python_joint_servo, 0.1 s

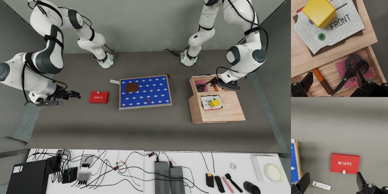R joints 13 12 -13 -82 4 92 -3, 612 -498 419, -4 3 -100, 6 -100 -3, 89. L joints 32 -13 -24 -131 -4 120 32, 482 593 293, 1 3 -100, -35 -94 -3, 85. Camera 833 38 1054, -33 -4 -94, 0 100 -4
right.servo_j([0.224, 0.217, -0.232, -1.425, 0.072, 1.600, -0.047])
right.gripper.move(0.089)
left.servo_j([0.566, -0.221, -0.411, -2.287, -0.074, 2.102, 0.555])
left.gripper.move(0.085)

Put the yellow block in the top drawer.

left.servo_j([0.579, 0.005, -0.461, -2.004, 0.000, 2.006, 0.100])
left.gripper.move(0.088)
